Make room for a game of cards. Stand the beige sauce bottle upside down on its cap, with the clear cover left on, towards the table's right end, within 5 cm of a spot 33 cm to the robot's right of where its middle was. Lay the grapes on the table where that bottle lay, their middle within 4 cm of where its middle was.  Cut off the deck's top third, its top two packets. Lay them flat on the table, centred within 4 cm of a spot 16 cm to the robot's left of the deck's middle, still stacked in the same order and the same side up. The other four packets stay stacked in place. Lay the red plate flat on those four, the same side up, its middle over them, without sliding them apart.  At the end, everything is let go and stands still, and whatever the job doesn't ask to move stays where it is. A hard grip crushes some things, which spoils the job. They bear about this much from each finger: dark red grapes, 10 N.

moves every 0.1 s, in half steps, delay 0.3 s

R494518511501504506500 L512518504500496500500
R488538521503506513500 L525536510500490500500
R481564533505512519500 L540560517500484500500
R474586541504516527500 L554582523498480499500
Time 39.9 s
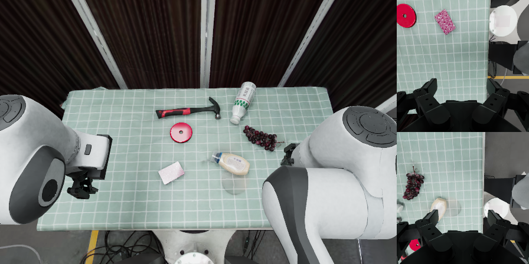C566 R555651280502600499496499400085e551568163 L431651288499600500497500400085e427567169

R471594541503516528500 L556590523498480499500
R469596544502516530500 L559594525498480499500
R466596545504514529500 L559594525498478499500
R466596547504514529500 L562594525498478499500
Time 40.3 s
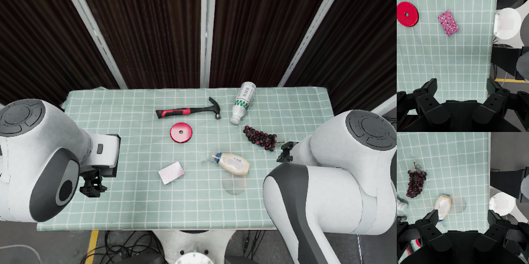C566 R553659285492600503490502401085e552566168 L436659290498600501504501400085e428566173

R466598547504514529500 L562594525498476496500
R468598549504514529500 L564594526498476496500
R468598549504514529500 L562596525498476496500
R471600548504514529500 L562596525497476497500
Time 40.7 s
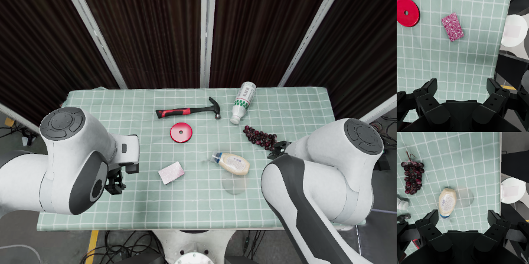C566 R549669291480598507482503402085e554562178 L443669293498600501512501401085e430563181

R472600550504514527500 L565596525497476497500
R477600551505514525500 L565596525497476497500
R478598552504514524500 L567594529498476496500
R480596556505512522500 L566594530498476496500
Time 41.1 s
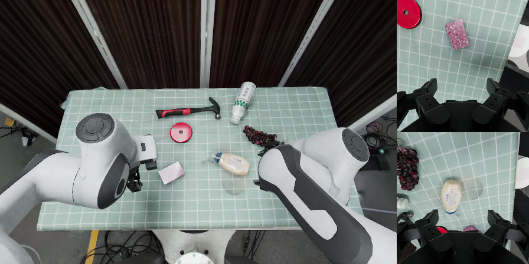C566 R544683298464592513473503404085e557560194 L451683296498600500524501403085e432560195

R483596559505512519500 L565594535498478499500
R487586554505510517500 L560592534498478499500
R492572545504508511500 L556584533498480499500
R492558535502504510500 L547576531498482499500
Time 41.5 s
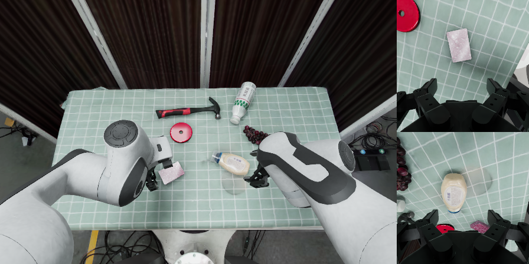C566 R540694304452586519465501406085e555561211 L460694299499600500534501406085e434560209

R492542529501502508500 L540564527498486499500
R491530524501502508500 L532552524498488499500
R493520518501502506500 L529544518498490499500
R496514512 L526536516500492500500
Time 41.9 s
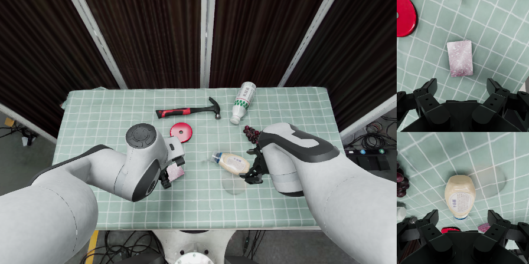C566 R539703309449583522461500408085e552563223 L466704302499600500542500409085e435562222

R495510509 L523532513500494500500
R495508506 L524530512
R493508505 L521528512501494498500
R496508502 L520528511501494498500
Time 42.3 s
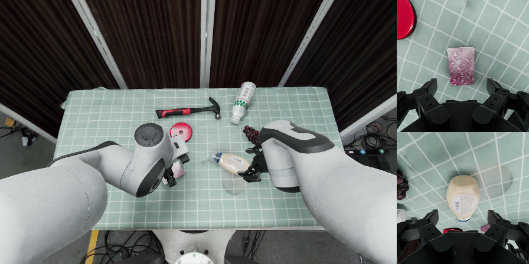C566 R539705310448582522460500408085e551564227 L469708303499600499545500411085e436564229

R499508502 L517528511501494498500
R499506502 L512524510
L508520509
L506516508
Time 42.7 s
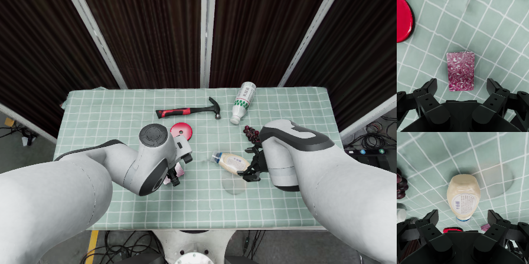C566 R538705311447582523460500408085e551565228 L471711304499600499547499412085e436565232

L505512507
L503510505
L505508504
L503504503
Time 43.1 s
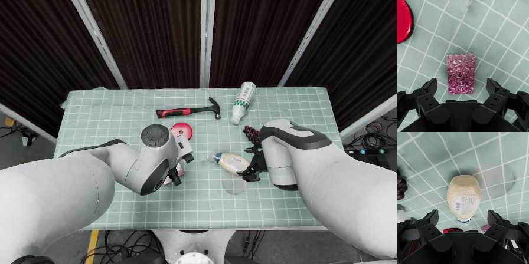C566 R538706311447582522461500408085e550565229 L472713305500600499548500412085e436566235

hold
hold
hold
hold
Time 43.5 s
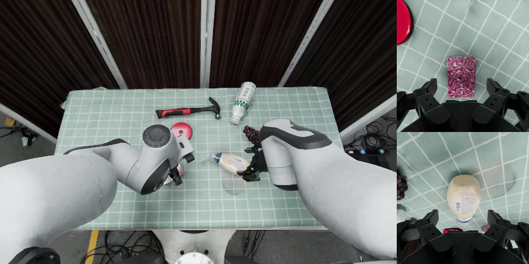C566 R538706311447582523461500408085e550565229 L472714305500600499549499413085e436566236

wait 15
L497500497
L498500496
L498500496
L498500496
hold
hold
hold
hold
hold
R494512501
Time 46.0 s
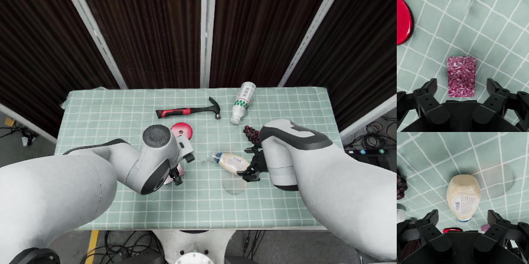C566 R538706311447581523460500408085e550565229 L472713305500600500549500413085e436566236

R487526503
R482548503 L497512500
R478568505 L496524499
R483566505 L496524499
R490568510 L496538502
R495564516 L499548504
R498558519 L502554504
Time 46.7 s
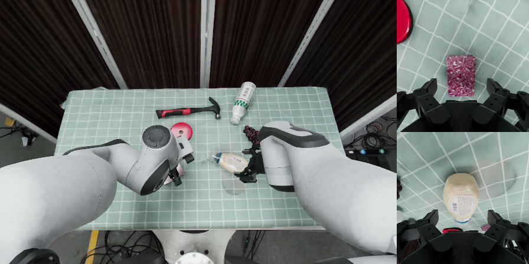C566 R535710310446580524459499409085e549566232 L471714304499600499548500412085e436567236

R499550517 L505554504
R499542517 L507550504
R500534516 L509544508
R499530514 L511540509
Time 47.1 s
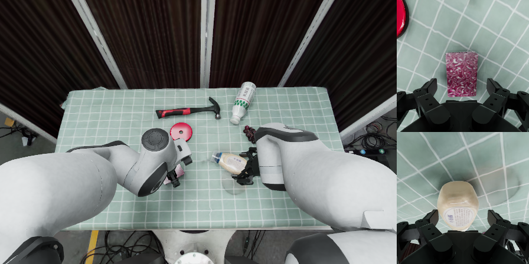C566 R535715310446581523459499409085e548569236 L470718304499600499548500412085e436568239

R499526514 L510536510
R500522513 L511536512
R500520513501496498460 L510532513
R498518512501496498460 L511530514
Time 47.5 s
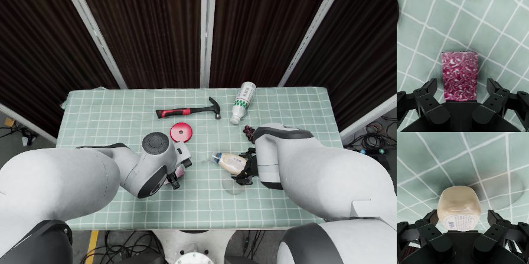C566 R535718310446581523459499409085e547570239 L470723303499600499548500412085e437570243

R498518512501498498464 L511526514
R498518509501498498473 L510522516
R501520506501498498475 L510518516
R501520506498498499476 L510516516
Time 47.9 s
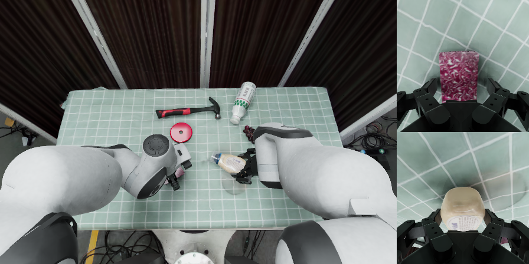C566 R535718311446581523459500409071e547570240 L469725303499600499548500412085e437571244

R499520504498498499476 L510516516
R500520503 L511516514
R500520503 L510516513
R500520503 L508512509
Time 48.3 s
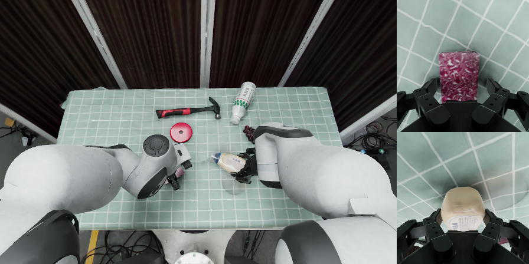C566 R534718311446581524459500409069e546570240 L470725303499600499548500412085e438571245

R500520503 L505508507
R500520503 L505508507
R500520503 L505508507
R502496504 L505504507
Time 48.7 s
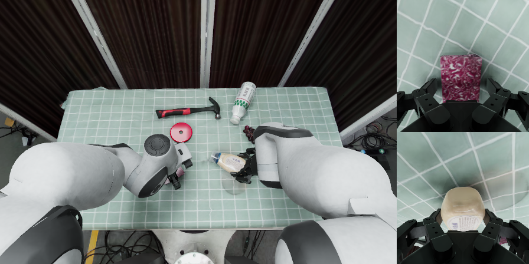C566 R534718311446581524459500409069e546570240 L470726304499600499548500412085e438572246

R503472503498498496490 L505500507
R515446504495496483490 L505494507
R526418503493494471490 L505486507
R523414503494496472490 L505484507
R523400501495496468490 L505478507
R529396490496496463490 L505472504
R528414484495498468490 L501472498
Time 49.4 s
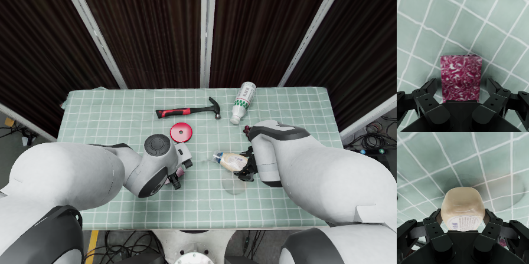C566 R538713313454587519463501407069e547568235 L470726304499600500548500412085e438572246

R534416484498498467490 L499472492
R527438483499500476490 L495474491
R541434484497498469490 L492472488
R554434487496496461490 L492472488
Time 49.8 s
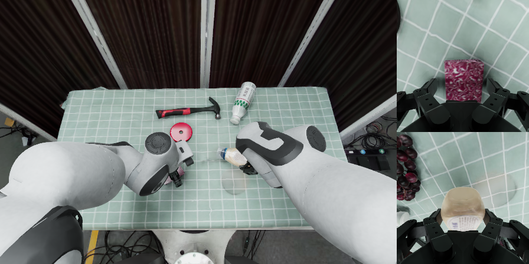C566 R541702314469594515467504406069e550564225 L472725306500600501548501412085e438572246

R570430490494496454490 L490474487
R584434489494496451490 L489476486
R591440489494496451490 L487478484495502503500
R600450494492496450490 L487478484495502503500
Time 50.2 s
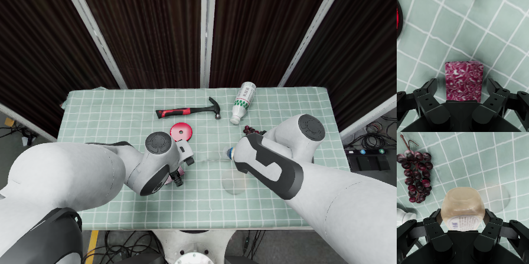C566 R548695313487599511473507404069e553561217 L472724306501600502549501413085e438572245

R602460498492496450490 L489480488
R578470502495498462490 L490484490
R580474503495498462490 L492492491
R587476504494496457490 L495498493
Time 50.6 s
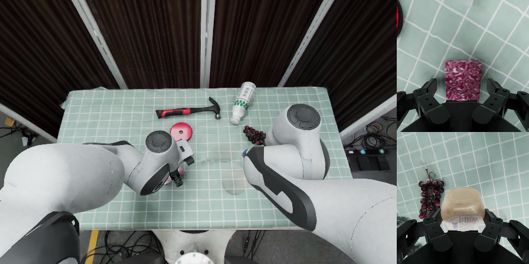C566 R561689312511599506479508403069e555560212 L472722306499600500549500413085e438571244

R573480505496496463490 L498504496
R581482509496496461490 L501506498
R589482511494496457490 L502504501
R576484511495498462490 L503504503
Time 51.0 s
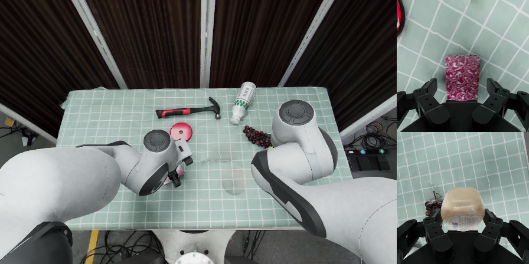C566 R572687311528596503484508402069e555561213 L471721304499600499548500412085e437569242

R582482513494496459490 L505504504
R590480514495496455490 L505504504
R577480514498496462490 L505504504
R584480514497496459490 L505504504
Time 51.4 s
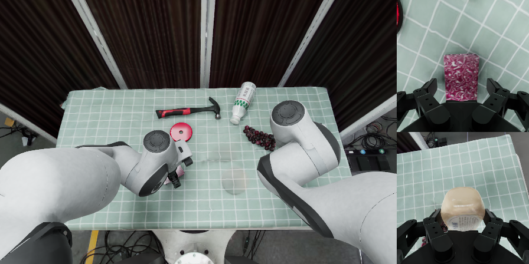C566 R582686311543590501488506401069e555561215 L470721304499600499548500412085e437569242

R591478515497494453490 L505504504
R577480514499496460490 L505504504
R583480516499496458490 L505504504
R590480516498494455490 L505504504
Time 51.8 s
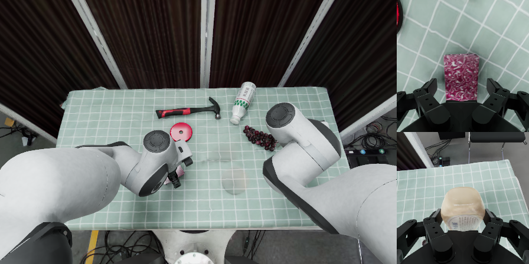C566 R593685311559581499493504400069e555562219 L470721304499600499548500412085e437569242

R577480516500494462490 L503502505
R577502516499494463490 L503502505
R577520516499496463490 L503502503
R563518515501496470490
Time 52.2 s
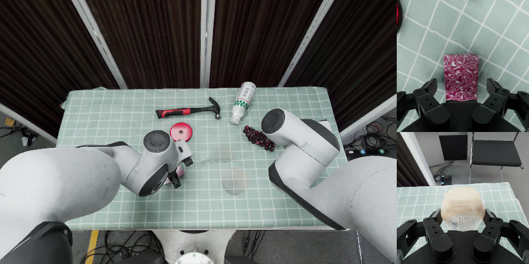C566 R604685311572569499497501400069e555563223 L471721304499600499548500412085e437569242

R546534517502498478490
R529538518504498485490
R520536519506498489490
R516532521508498491490
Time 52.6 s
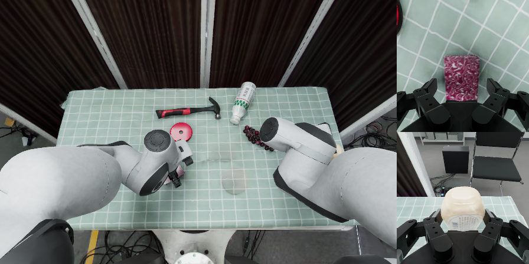C566 R611689311580560499499499400069e555566230 L471721305499600499548499412085e437570242

R514518521506498492490
R511514522508498494490
R511510522509496495490
R509506520509496495490
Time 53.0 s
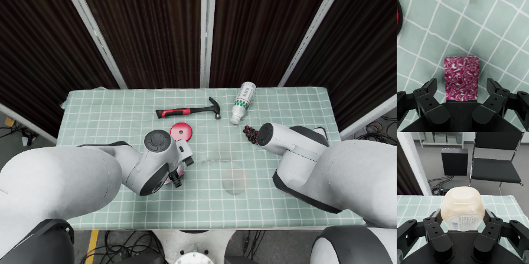C566 R613696310581558497498497400069e555568236 L471721305499600499548500412085e437570243

R508508519509496495490
R508508519508496496490
R508508519508496496490
R509508520508496496490
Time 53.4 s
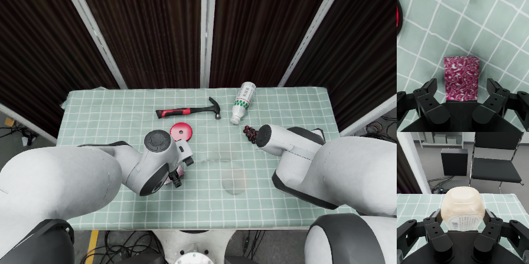C566 R613698311582558497498498400069e555570239 L471721305499600499548500412085e437570243

R509508520508496496490
R509508518508496496490
R509508518508498496490
R507508516508498496490
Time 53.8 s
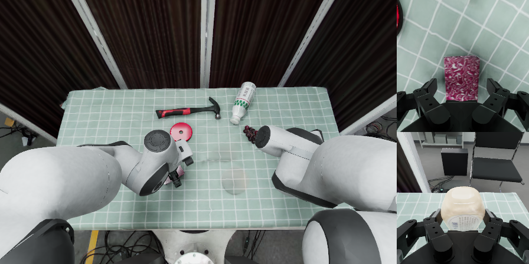C566 R613700311582557498498498400069e555570240 L471721305499600499548500412085e437570243

R507508516507498498490
R507508516505496497490
R507508516505496497490
R507508513505498497490
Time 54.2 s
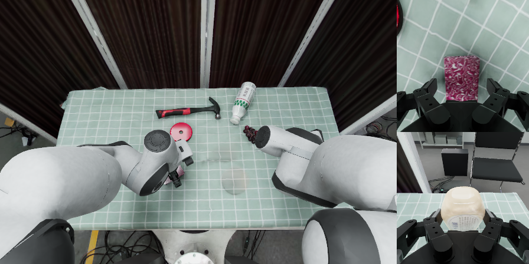C566 R613700311582557498498498400069e555571240 L471721305499600499548500412085e437570243

R505508509
R503508505
R502508501
R502508501
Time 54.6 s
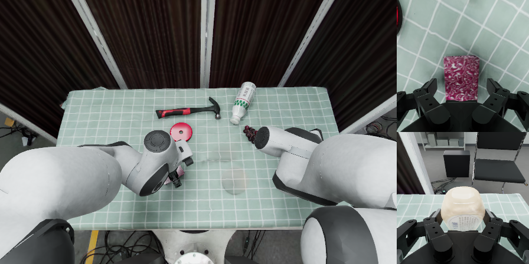C566 R614700313583556500500500400069e555571241 L471721305499600499548500412085e437570243

R502508501
R500508500502500501516 L499498502500500500460
R500506500502500501516 L499498502500500500460
R500506500502500501516 L499498502500500500464
R500504500500500500509 L499498502500500500474
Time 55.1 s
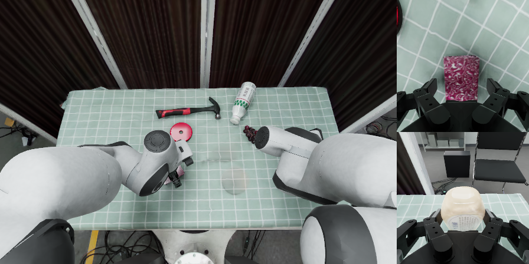C566 R614700313583556500500501400069e555571242 L471721305499600499548500412081e437570243

L499498502500500500483
R502492501 L500500500500500500490
R489482501 L498500499500500500490
R476474498 L498500499500500500490
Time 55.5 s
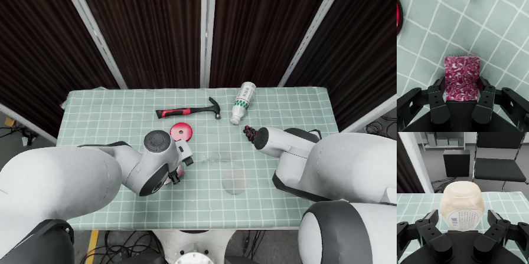C566 R614702313583556500499501400085e555572243 L471721305499600499548500412055e437570242

R448458497
R425444493
R406444495499504507500
R396450498497506513500
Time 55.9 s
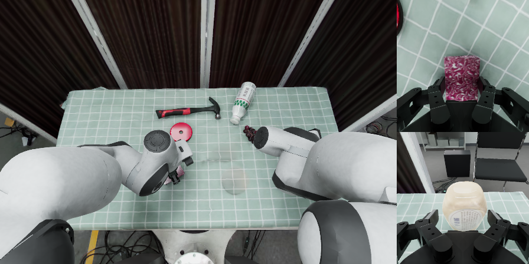C566 R613701314583556501500502400085e554572242 L471721305499600499548500412055e437570242

R419462491496506512500
R428480500495508519500
R431496511494512523500
R431508521494512529500
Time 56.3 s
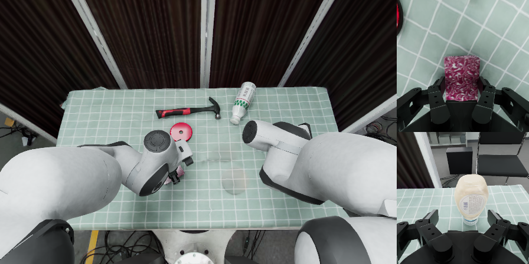C566 R601696318581559503500505400085e552570239 L471721305499600499548500412055e437570242

R423516535496512533500
R417526541497510536500
R420532541497510536500
R421536544495510537500
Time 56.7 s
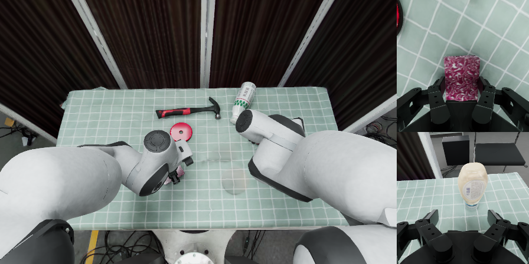C566 R590695321573569499494506400085e550569238 L471721305499600499548500412055e437570242

R419538545495510537500
R422536545495510537500
R425534545497510536500
R432530540496508533500
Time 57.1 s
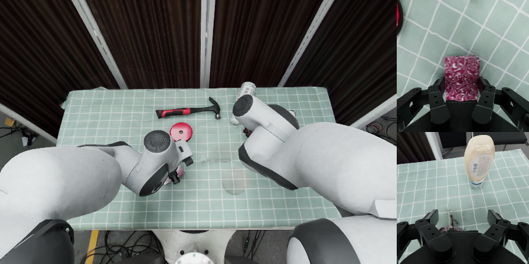C566 R578699328560580497487506401085e550571241 L471721305499600499548500412055e437570242

R438526535496506530500
R446522528495504525500
R455518520495504522500
R460516517495502519500
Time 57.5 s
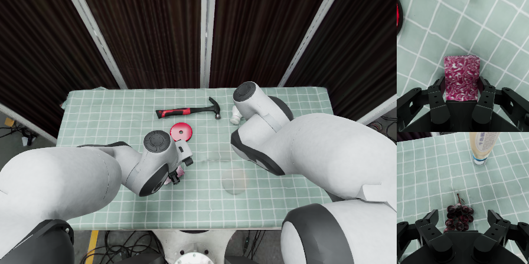C566 R569703335547588495481504402085e550574246 L471721305499600499548500412055e437570242

R464512512496502517500
R467510509496500515500
R468508508496500515500
R468508508496500515500
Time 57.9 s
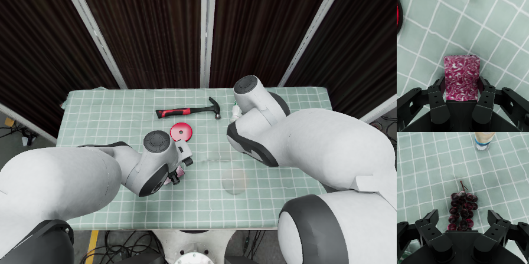C566 R565705338541591494479503402085e550576248 L471721304499600499548500412055e437570242

R468508508496500515500
R472508506496500515500
R476506501496498512500
R480504499495498509500
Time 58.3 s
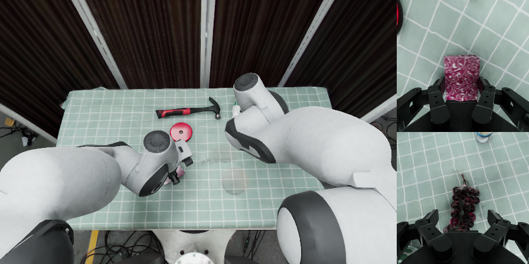C566 R562706340537593494477503403085e550577250 L471721304499600499548500412055e437570242

R481502498495498509500
R483502496495498509500
R483502496495498509500
R487500497496498507500
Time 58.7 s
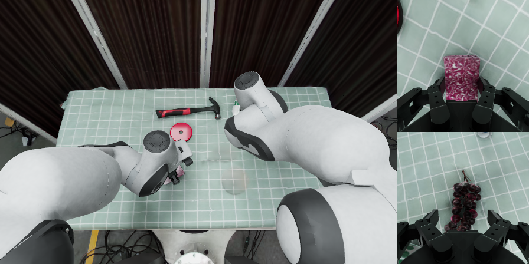C566 R561707341536593494477503403085e550577250 L471721304499600499548500412055e437570242

R493500496
R497500497
hold
hold
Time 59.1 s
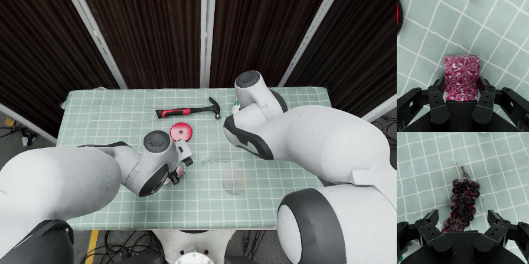C566 R559707341532594493477500403085e551577250 L471721304499600499548500412055e437570242

hold
R505512497498502499493
R511526496498504499493
R518548494498506499500
